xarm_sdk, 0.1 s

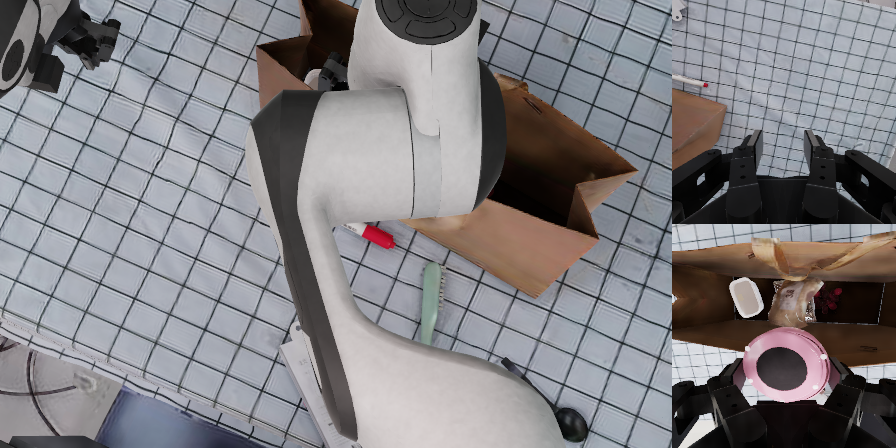R 522 42 331, 0 5 -100, -7 -100 -5, 70. L 460 352 343, 0 0 -100, -21 98 0, 38. Camera 235 -37 1350, 17 8 -98, 41 -91 0
right.set_servo_cartesian([521.5, 41.7, 331.2, -177.3, 0.2, -3.9])
right.set_gripper_position(705)
left.set_servo_cartesian([460.0, 351.7, 343.3, 179.8, 0.2, -168.0])
left.set_gripper_position(376)

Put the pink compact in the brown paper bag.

right.set_servo_cartesian([544.8, 33.1, 335.3, -179.8, 0.0, -5.9])
right.set_gripper_position(304)
left.set_gripper_position(381)
